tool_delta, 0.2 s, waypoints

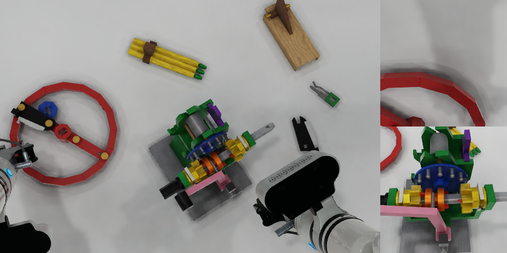R 121 848 136, -28 87 41, 84 1 55, 16. L -284 893 209, -12 87 48, -97 0 -26, 22. Camera 935, 0 96 27, 100 0 0

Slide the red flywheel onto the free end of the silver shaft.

R500500500500500500499 L500501510500500500501
